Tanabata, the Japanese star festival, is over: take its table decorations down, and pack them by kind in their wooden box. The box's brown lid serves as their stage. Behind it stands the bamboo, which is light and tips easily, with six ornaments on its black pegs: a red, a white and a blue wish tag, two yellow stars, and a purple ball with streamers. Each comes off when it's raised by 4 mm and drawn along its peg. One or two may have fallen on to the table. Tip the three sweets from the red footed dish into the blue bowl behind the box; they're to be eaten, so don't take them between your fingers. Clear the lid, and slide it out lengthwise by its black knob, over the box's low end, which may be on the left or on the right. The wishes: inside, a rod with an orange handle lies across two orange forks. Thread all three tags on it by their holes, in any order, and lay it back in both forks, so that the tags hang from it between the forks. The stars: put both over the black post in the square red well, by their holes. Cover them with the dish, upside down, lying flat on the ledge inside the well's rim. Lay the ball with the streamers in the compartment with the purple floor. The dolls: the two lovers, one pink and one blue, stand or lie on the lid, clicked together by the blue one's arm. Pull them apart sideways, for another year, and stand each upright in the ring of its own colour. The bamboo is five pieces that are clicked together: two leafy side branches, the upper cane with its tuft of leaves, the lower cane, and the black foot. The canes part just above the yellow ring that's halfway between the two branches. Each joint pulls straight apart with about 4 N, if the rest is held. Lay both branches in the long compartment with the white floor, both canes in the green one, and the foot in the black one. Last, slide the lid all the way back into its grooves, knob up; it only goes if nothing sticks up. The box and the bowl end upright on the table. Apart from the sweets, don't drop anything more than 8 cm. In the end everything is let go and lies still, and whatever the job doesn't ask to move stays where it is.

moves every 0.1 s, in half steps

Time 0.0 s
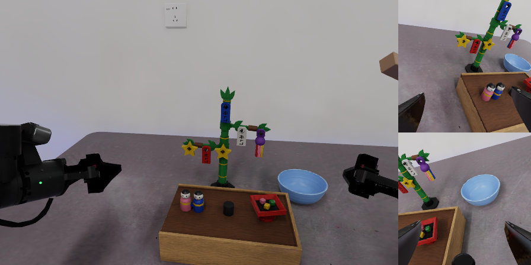C522 R572563349488539591594534498089 L453565364554529579583468455089

R491498509486496500489
R483496519474494500489
R469498533455488499494
R460504543443486497500
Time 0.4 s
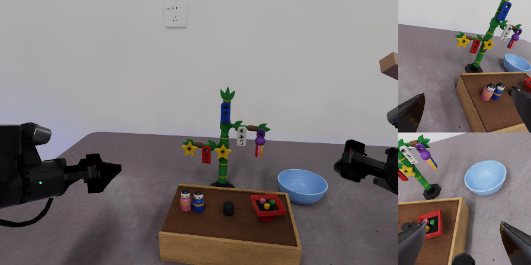C522 R567562355483557580594534496078 L453565364554529579583468455089

R449518551436484492500
R443530550433484488500
R437546547432482483500
R432556541434482478500
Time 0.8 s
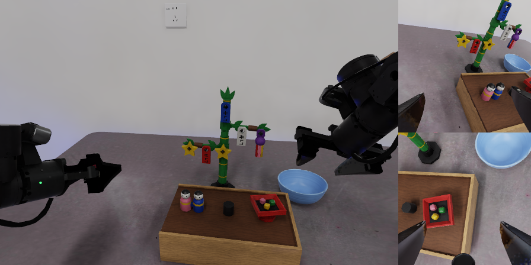C522 R555567367481586547597524497078 L453565364554529579583468455089

R430566532437482476500
R431572523441480473500
R441568510449482474500
R452564502457484474500
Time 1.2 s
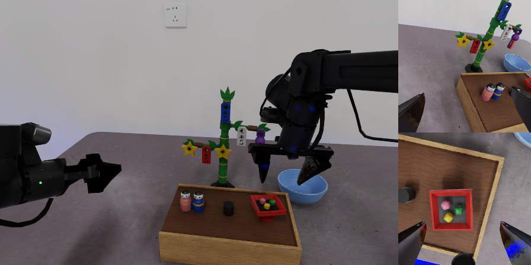C522 R541580373491599512600508505078 L453565364554529579583468455089

R467548495471490480500
R477538494477492483500
R491518493486496490500
R499510492493500495500
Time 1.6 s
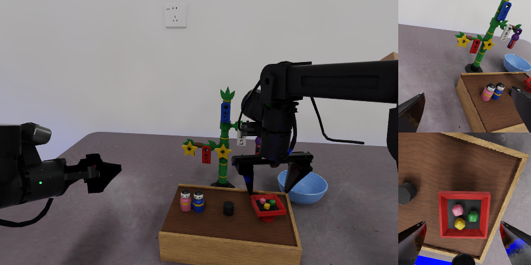C522 R536586373498600501600502509078 L453565364554529579583468455089

R503504493
R503504495
R503504495
R501504496
R502502498
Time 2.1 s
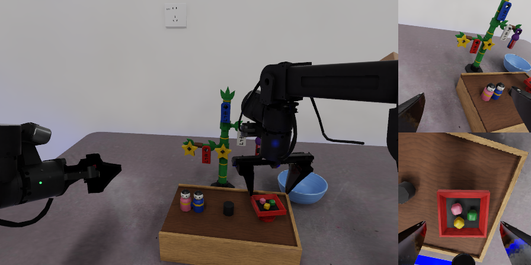C522 R537586373499600500600501509078 L453565364554529579583468455089

R502502498
hold
hold
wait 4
R498522502
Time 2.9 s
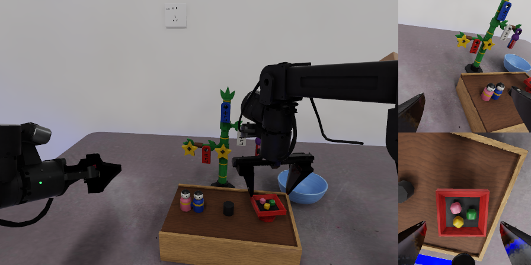C522 R537587373499600500600501509078 L453565364554529579583468455089

R497542505
R497544507
R497534507
R499518504
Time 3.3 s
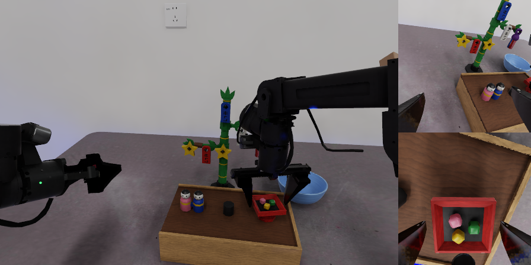C522 R537594373500600499600501509078 L453565364554529579583468455089

R498508502
R500502502502500500473
R500502502500500500473
R500502500500500500485
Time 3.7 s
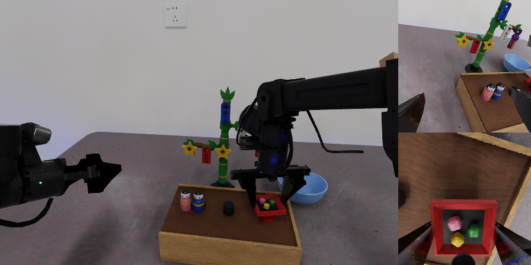C522 R537594373500600500600500509062 L453565364554529579583468455089

R500502500500500500490
R500502500500500500490
R500502500500500500490
R500486500
R500472500
R500466500
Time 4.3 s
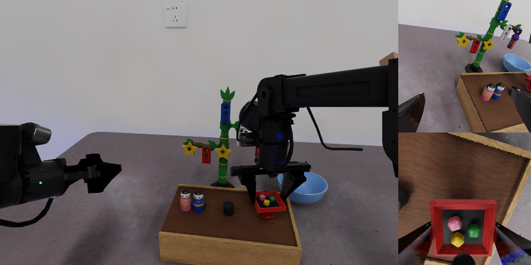C522 R536591374499600500600501509062 L453565364554529579583468455089

R502468498
R501482496
R501494496
R502498498
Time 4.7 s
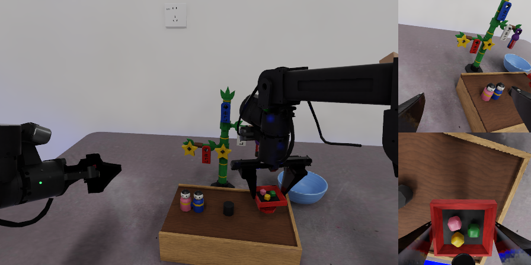C522 R537588374500600500600500509062 L453565364554529579583468455089

hold
hold
hold
hold
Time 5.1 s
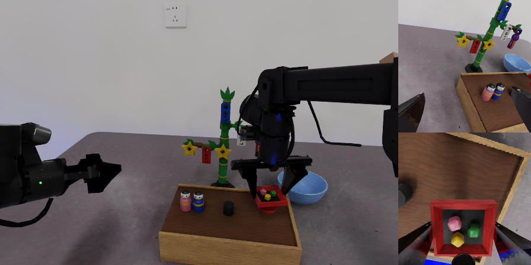C522 R537588374500600499600500509062 L453565364554529579583468455089

R516488522503490495490 L511506508484496501477
R532480546507480491490 L521514517470492501477
R547460579514468498490 L545526527456482513487
R553448601517462503490 L568536530447476525500
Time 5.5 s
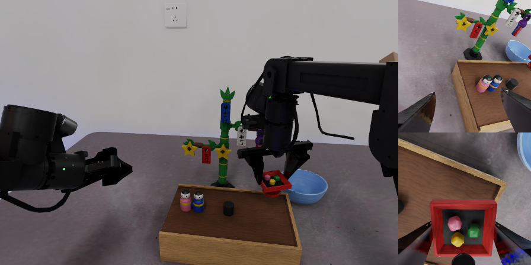C522 R542582385501600507598498521062 L462569366550549571586463465067

R560462608516466512490 L589542526466472538500
R567488603510470515490 L602546518485474545500
R578522593510472513490 L601554522502478540500
R584544584511470508490 L594558529513482532500
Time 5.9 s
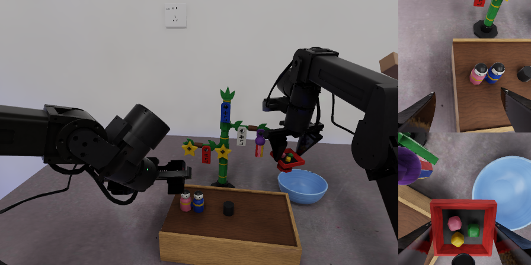C522 R558582405492599515593502536062 L482580370525568569597487478067

R575544573515470504490 L576558532516488522500
R565538562515474504490 L562554535515492516500
R546526545513478504490 L541544528512494510500
R534520535511484502490 L526534520509496505500
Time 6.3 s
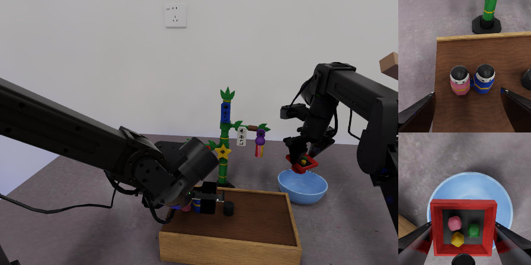C522 R571589415489597520588500548062 L493591375515566574598499481067

R513510520507488503490 L512514512506498501500
R500504510505494503490 L503506506
R493500505503496504490
R492498503
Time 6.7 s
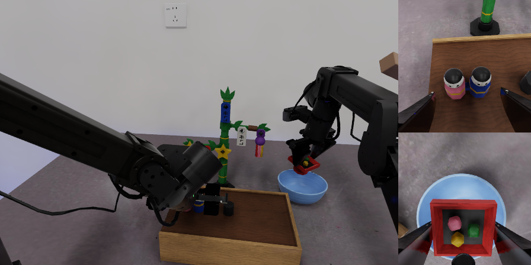C522 R573591416489597521587499550062 L494592375516565575598498481067

R492494503
R494496503
R494498503
R496498503
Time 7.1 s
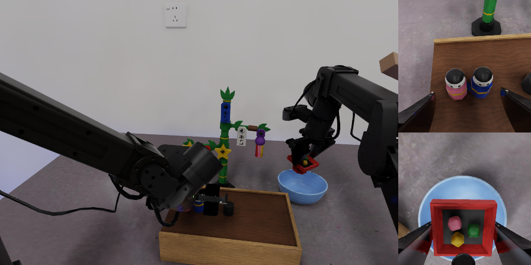C522 R572590417488597521586500551062 L494592376515564575598499481067

hold
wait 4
R490508516513500508490 L506512515
R481516531525500516490 L511526531
R479510544547500527490 L511526533
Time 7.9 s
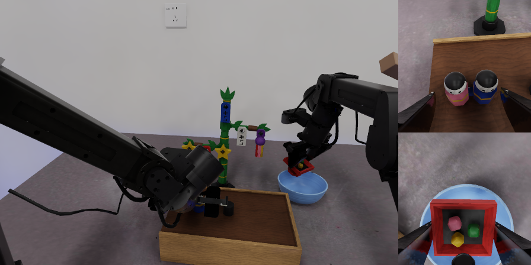C522 R569594418481594529586501552062 L494596379513564575598501482067

R483502545560502533490 L512518524
R494486535569502538490 L508508513
R504476524573502539490 L505502505
R506470513573500539490 L504500501500500498477
